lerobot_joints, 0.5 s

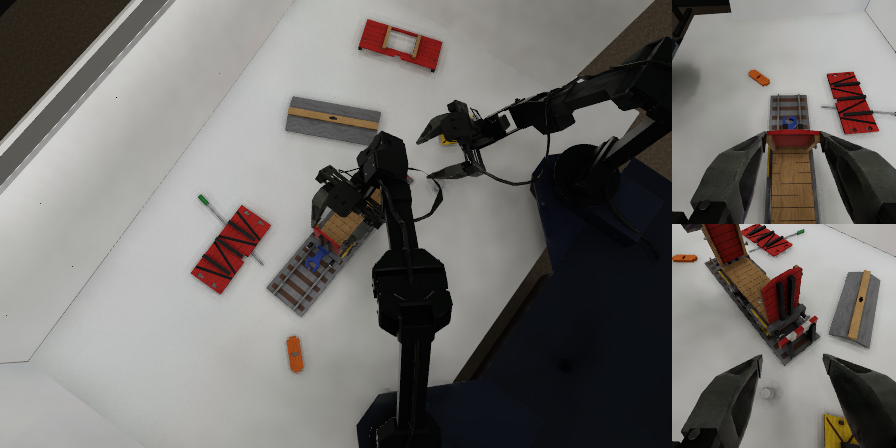R joints -1 1 70 -67 -38 25, 263 -171 108, 49 58 -65, 76 -65 -1, 69. L joints -50 39 -9 32 100 -143, 324 74 147, 4 76 -64, 100 -5 0, 61. Camera 177 251 1280, 13 -17 -98, -80 -60 0
{"right_j1.pos": -0.6, "right_j2.pos": 0.5, "right_j3.pos": 69.6, "right_j4.pos": -66.6, "right_j5.pos": -38.3, "right_j6.pos": 24.6, "right_grip.pos": 100, "left_j1.pos": -49.6, "left_j2.pos": 38.5, "left_j3.pos": -9.3, "left_j4.pos": 32.1, "left_j5.pos": 100.0, "left_j6.pos": -142.7, "left_grip.pos": 89}

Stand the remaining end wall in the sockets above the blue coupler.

{"right_j1.pos": -0.6, "right_j2.pos": 0.5, "right_j3.pos": 69.6, "right_j4.pos": -66.6, "right_j5.pos": -38.3, "right_j6.pos": 24.6, "right_grip.pos": 100, "left_j1.pos": -49.6, "left_j2.pos": 39.4, "left_j3.pos": -8.9, "left_j4.pos": 31.9, "left_j5.pos": 98.8, "left_j6.pos": -143.6, "left_grip.pos": 29}
